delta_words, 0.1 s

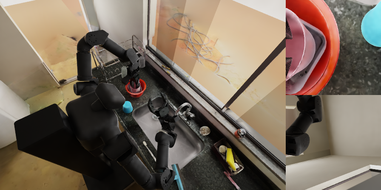R 77 751 565, -39 -64 67, 79 15 60, 95. L -67 972 786, 1 100 0, -81 1 58, 31. Camera 1181, 0 81 59, 100 0 0

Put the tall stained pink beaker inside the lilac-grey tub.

R right 0 close 1 L right 1 down 4 near 2 tipaway 0 close 31
